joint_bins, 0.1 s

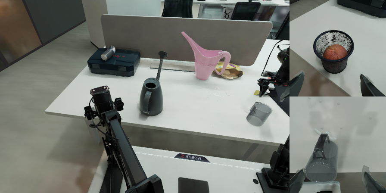R joints -12 111 106 -88 0 -9, 344 -381 140, -10 0 -100, -6 -100 0, 88. L joints 36 11 13 -31 5 1, 185 417 111, 73 45 -51, 53 -85 0, 87. Camera -307 144 622, 75 11 -65, 15 -99 0

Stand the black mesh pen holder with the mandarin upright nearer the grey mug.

128 128 127 128 129 128 254 131 133 126 135 131 130 253
